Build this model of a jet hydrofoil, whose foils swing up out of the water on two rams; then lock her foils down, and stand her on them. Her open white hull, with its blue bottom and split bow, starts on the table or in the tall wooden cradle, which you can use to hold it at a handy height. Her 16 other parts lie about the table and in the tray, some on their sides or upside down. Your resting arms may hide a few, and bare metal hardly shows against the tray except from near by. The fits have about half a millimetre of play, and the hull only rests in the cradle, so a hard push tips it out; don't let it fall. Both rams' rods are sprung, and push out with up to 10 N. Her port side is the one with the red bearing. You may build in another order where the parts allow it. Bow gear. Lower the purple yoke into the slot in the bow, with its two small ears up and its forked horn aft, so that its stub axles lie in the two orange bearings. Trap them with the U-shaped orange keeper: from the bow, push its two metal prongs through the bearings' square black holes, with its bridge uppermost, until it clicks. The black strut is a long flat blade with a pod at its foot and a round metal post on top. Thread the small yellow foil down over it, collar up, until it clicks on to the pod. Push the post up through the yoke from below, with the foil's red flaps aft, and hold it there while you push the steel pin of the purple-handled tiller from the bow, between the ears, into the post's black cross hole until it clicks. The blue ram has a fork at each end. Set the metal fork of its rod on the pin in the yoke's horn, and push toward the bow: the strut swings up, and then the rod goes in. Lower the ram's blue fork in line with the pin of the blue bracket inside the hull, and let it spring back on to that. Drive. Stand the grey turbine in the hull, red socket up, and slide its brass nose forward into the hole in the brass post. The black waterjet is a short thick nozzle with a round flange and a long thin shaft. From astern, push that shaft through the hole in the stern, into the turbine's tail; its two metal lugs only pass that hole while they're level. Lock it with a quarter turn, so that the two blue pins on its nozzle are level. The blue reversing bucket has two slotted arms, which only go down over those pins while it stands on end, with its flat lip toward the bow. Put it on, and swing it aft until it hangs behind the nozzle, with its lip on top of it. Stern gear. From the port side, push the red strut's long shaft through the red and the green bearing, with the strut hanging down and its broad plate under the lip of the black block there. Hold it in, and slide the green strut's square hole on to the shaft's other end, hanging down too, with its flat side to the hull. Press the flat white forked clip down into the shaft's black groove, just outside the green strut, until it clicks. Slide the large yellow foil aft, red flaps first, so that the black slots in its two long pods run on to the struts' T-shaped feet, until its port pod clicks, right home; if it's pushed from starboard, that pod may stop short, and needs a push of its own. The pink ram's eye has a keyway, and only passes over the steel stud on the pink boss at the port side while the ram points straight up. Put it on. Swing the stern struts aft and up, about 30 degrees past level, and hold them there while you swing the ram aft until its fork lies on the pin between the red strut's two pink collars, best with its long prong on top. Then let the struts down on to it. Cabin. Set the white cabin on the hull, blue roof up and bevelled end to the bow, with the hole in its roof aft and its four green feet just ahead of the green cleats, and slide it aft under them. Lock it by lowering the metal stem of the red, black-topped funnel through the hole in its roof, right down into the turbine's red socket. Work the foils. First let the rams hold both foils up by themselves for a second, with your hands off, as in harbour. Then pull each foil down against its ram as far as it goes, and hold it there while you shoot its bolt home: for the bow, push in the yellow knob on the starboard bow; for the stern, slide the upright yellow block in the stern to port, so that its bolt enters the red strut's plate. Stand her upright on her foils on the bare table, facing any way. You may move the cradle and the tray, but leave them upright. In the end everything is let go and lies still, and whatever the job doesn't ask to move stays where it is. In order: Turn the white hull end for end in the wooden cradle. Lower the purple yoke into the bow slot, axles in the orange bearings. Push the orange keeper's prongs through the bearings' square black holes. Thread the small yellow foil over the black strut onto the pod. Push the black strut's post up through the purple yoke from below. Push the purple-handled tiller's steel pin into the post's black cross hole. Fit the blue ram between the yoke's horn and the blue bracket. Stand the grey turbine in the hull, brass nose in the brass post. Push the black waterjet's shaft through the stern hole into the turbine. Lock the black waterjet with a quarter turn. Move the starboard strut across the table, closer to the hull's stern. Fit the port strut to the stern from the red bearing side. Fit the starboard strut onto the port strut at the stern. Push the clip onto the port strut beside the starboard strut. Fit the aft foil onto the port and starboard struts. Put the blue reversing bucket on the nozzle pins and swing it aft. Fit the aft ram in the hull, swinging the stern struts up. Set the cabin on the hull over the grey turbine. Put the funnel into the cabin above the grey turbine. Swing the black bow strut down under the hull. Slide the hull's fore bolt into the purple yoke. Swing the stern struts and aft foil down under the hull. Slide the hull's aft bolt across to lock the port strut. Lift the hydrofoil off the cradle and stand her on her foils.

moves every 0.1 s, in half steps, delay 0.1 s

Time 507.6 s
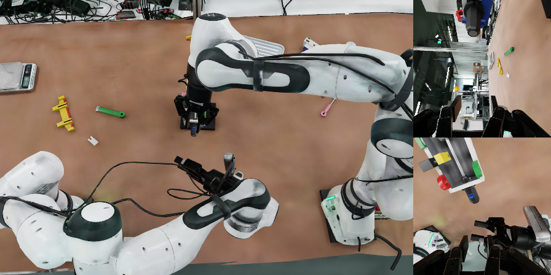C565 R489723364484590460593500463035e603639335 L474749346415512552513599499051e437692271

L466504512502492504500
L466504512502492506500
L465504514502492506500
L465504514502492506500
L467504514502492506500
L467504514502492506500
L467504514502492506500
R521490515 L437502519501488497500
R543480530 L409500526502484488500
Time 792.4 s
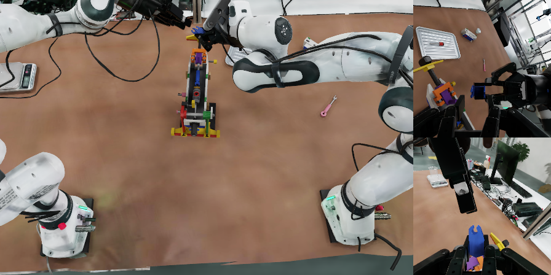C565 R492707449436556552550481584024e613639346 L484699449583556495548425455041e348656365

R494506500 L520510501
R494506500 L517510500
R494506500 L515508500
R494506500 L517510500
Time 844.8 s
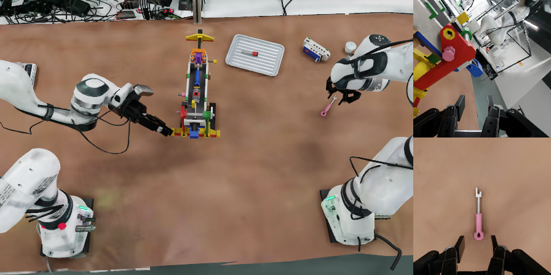C565 R634783429496600500580503439047e634635345 L468748371584511447481414452040e320676365

R514518535501502491500
R514518535501502491500
R514514533501502493500
R515508533501502493500
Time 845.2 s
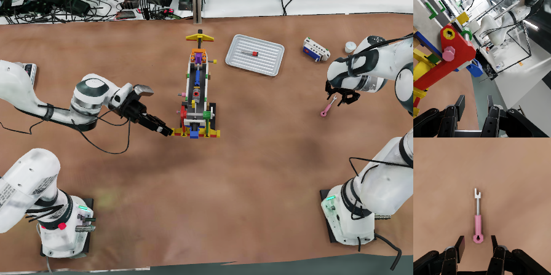C565 R634786429497600499579502439047e629636348 L468748371584511447481414452040e320676365

R515502533501502493500
R515498533502502495500
R513498531
R513498531
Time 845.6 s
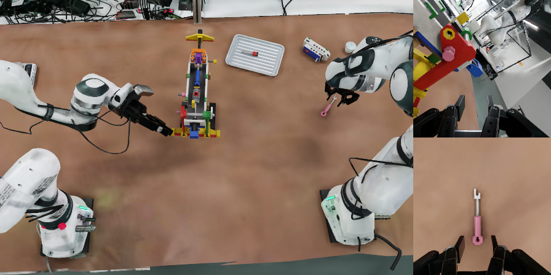C565 R635787429497600499580501439047e627637349 L468748371584511447481414452040e320676365

R513498531502502495500
R513498531502502495500
R513498531502502495500
R513498531502502495500
R513498531502502495500
R512498530502502495500
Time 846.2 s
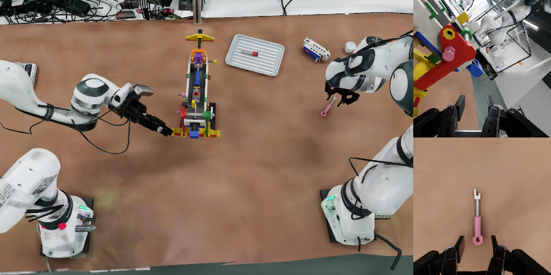C565 R635787430497600499580502439047e627637350 L468748371584511447481414452040e320676365

R512498525
R509502518
R506502510
R503500507
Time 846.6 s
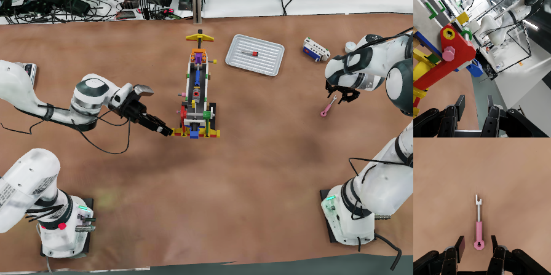C565 R636786432499600500579501439047e625638351 L468748371584511447481414452040e320676365

R503500507
R503498507
R503498507
R503498507
R503500507
R503500507
R502500506
R502500506
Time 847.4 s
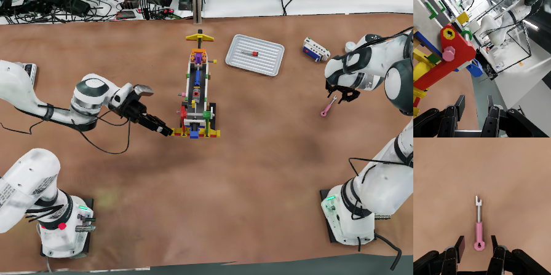C565 R636786433499600500579501439047e625638351 L468748371584511447481414452040e320676365

R502500504
R502522504499502498495
R502542504500502496495
R504542505500500494495
R509550505501500491500
R509550507499500492500
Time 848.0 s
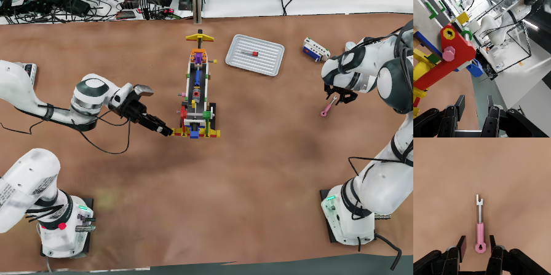C565 R635790432499600501579501438042e621639354 L468748371584511447481414452040e320676365

R507546508500500494500
R508538510
R508532510
R506524510
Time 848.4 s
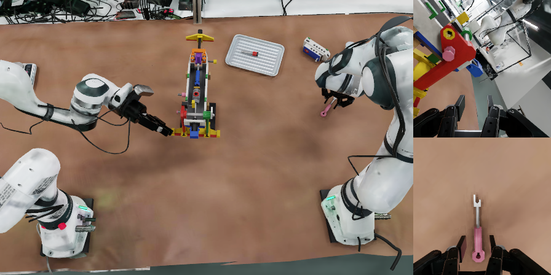C565 R636797432502600500579499438042e616643360 L468748371584511447481414452040e320676365

R505518511
R504516509
R504516509
R504516509
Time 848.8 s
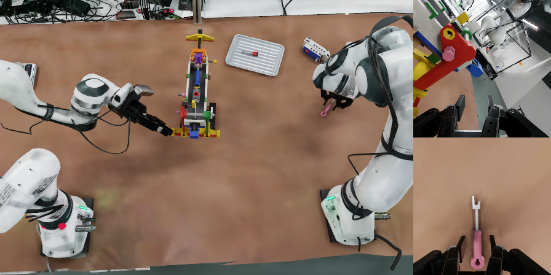C565 R636801432502600500579498438042e614645363 L468748371584511447481414452040e320676365

R504512509
R504508509
R502502510
R501500508
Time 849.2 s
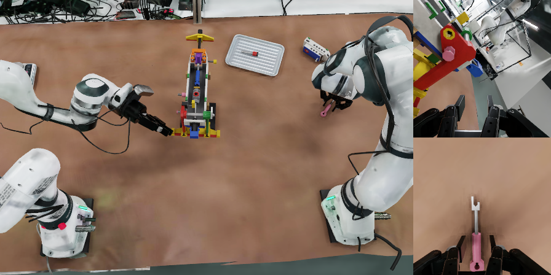C565 R636803432502600499579498438042e613646365 L468748371584511447481414452040e320676365

R501498508
R501498508
R501498508
R501498508
R502498506
R502500504
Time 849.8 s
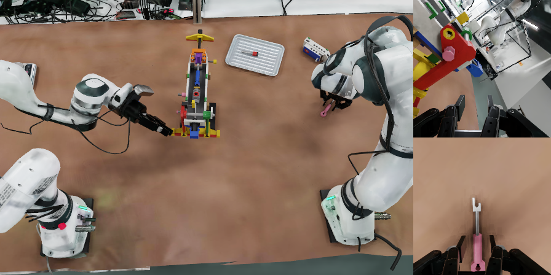C565 R636802433502600500579498438042e613647365 L468748371584511447481414452040e320676365

hold
hold
R502500499500500500460
R502500499500500500460
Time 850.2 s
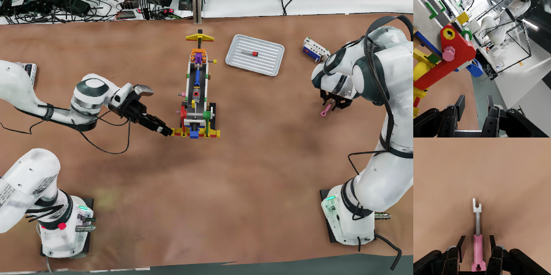C565 R636802433502600500579499438041e613647365 L468748371584511447481414452040e320676365

R500500500500500500460
R500500500500500500474
R500500500500500500486
R500500500500500500486
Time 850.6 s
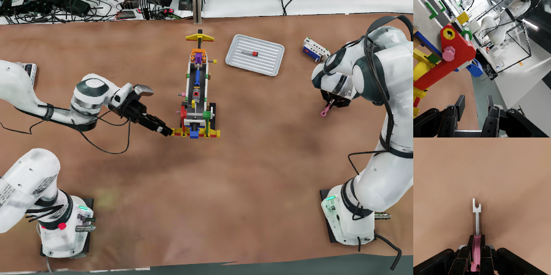C565 R636802433502600500579498438013e613647365 L468748371584511447481414452040e320676365

R500500500500500500486
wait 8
R500494500
R500486500
R500470500
R500452500
R489412494500498500490
R468376485499498503490
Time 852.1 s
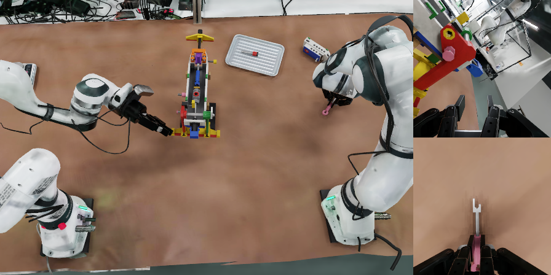C565 R639800435505600501580497440013e614646363 L468748371584511447481414452040e320676365

R428388467499494509490
R394420446498490516490
R376460430496486517490
R406484435494490511490
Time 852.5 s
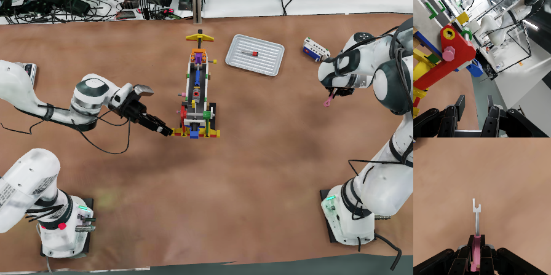C565 R633786437506600503583497444013e620639353 L468748371584511447481414452040e320676365

R412494439494488507490
R415494444495486504490
R402494445495484504490
R418492452496488506490
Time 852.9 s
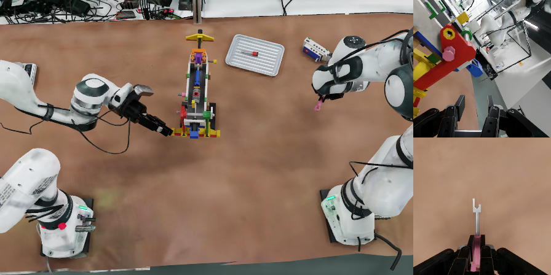C565 R621786431504600502587497451013e624637349 L468748371584511447481414452040e320676365

R415490450496488506490
R414490449498486505490
R404488444498484505490
R421488450498488505490
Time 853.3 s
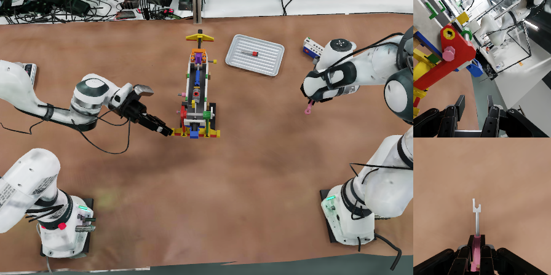C565 R609786428504600501591497459013e622637347 L468748371584511447481414452040e320676365

R419488449496488506490
R417488450498486505490
R407488447496484506490
R424488451497488503490
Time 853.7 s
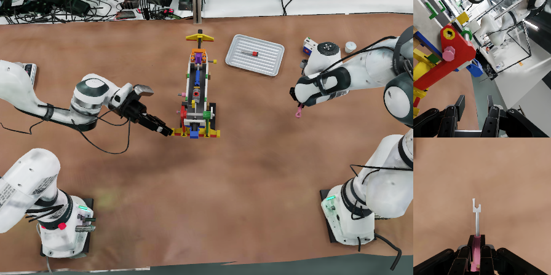C565 R598786424503600502595498468013e621637346 L468748371584511447481414452040e320676365

R422488452497490503490
R418486453497488503490
R407486452495486504490
R425486459497490503490
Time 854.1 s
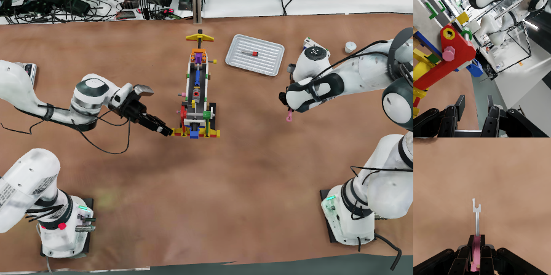C565 R587787420502600502597498477013e619637345 L468748371584511447481414452040e320676365

R423486460495490504490
R422490458494488502490
R413490456494486500490
R431492463496488500490
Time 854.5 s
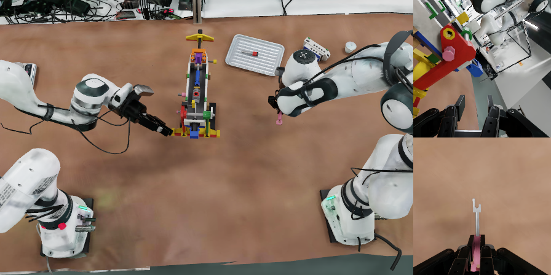C565 R575785416500600502599500484013e617637344 L468748371584511447481414452040e320676365

R429496464495486498490
R428500467497484497490
R418502464496482495490
R434504471496486495490
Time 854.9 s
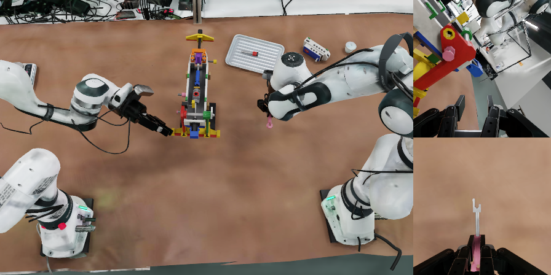C565 R564784411499600501600501493013e614637342 L468748371584511447481414452040e320676365

R431504470496484495490
R430504470496482495490
R419502466497480497490
R437502472497484497490
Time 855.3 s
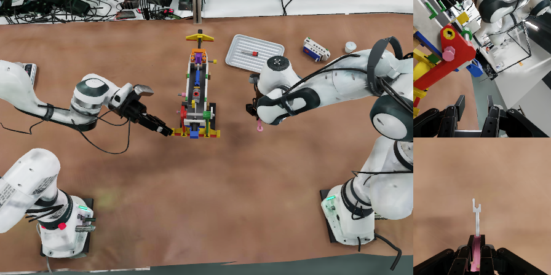C565 R552785407499600501600501501013e609639342 L468748371584511447481414452040e320676365

R439520473496486495490
R447534476496486495490
R450542477496486495490
R464534485498490494490
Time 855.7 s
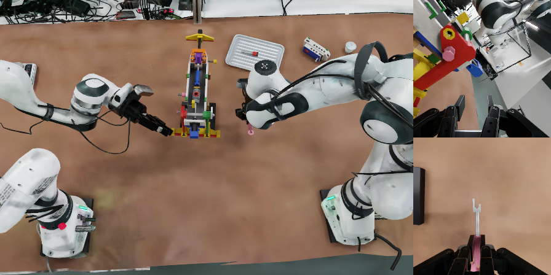C565 R543787404498600500600502509013e603641342 L468748371584511447481414452040e320676365

R477536492498494496490
R490534497
R496534500
R498530501
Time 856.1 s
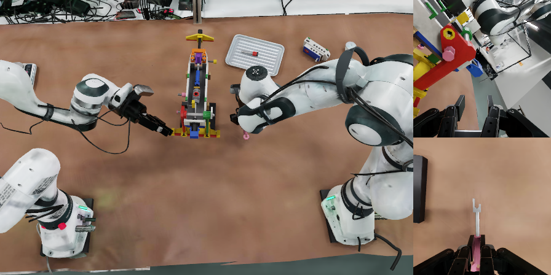C565 R539792402500600499599500512013e596644343 L468748371584511447481414452040e320676365

R498522501
R499518503
R499516503
R498516501
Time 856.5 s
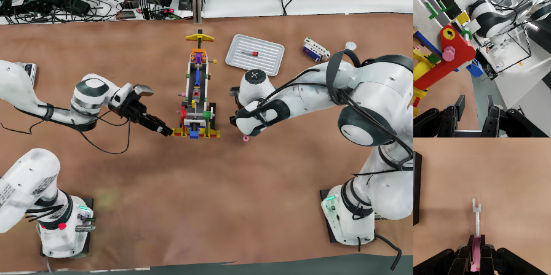C565 R539796402500600499599500513013e593646344 L468748371584511447481414452040e320676365

R498518501
R498516501
R498512501
R498506501
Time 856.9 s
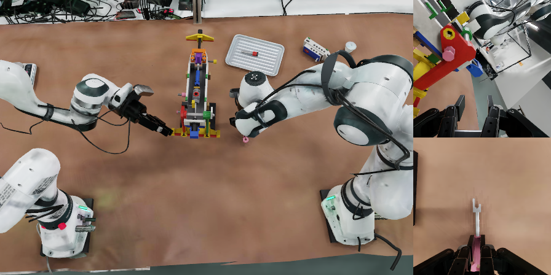C565 R539799402500600499599500512013e592647344 L468748371584511447481414452040e320676365

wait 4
R500500500
R500504500
R500508500
R500510500
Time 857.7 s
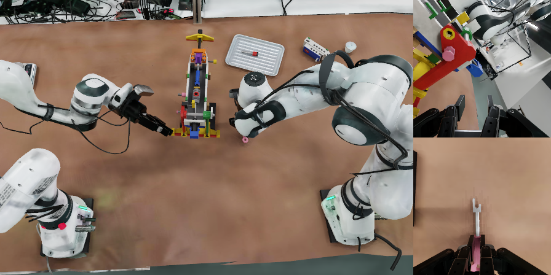C565 R539800402500600499599500512013e591648345 L468748371584511447481414452040e320676365

R500512500
R500514500
R500510500
R501508502
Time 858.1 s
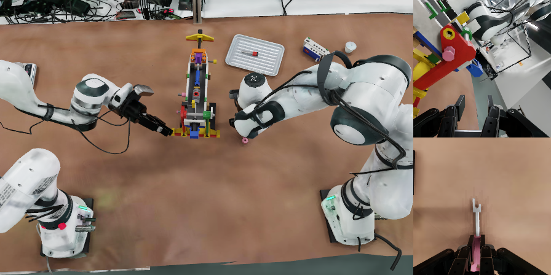C565 R539801402500600499599500512013e590648345 L468748371584511447481414452040e320676365

R499504503
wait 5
R506468483
R511434463500496500490
R510430433500488500490
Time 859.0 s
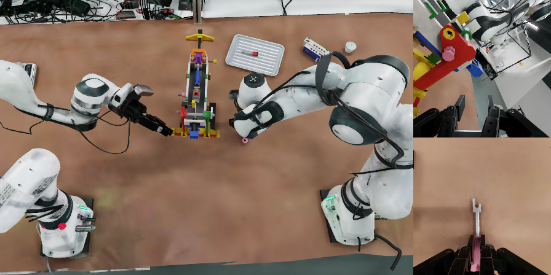C565 R539801402500600499599500513013e590648345 L468748371584511447481414452040e320676365

R513432404499482498490
R517446389497482499490
R523458381497480497490
R523468381498478496490
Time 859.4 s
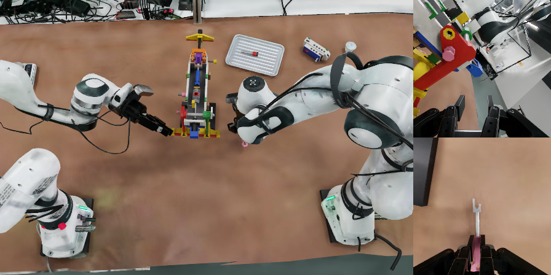C565 R537795393499600500597501523013e596644341 L468748371584511447481414452040e320676365

R520472390499480498490
R511476390499480498490
R505478390500480500490
R502478400503480501490
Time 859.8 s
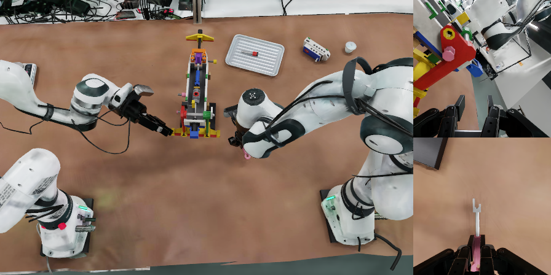C565 R537794379501600498594500535013e600641337 L468748371584511447481414452040e320676365

R496482400503480501490
R490484401503482501490
R487484406501484502490
R485486405503482501490
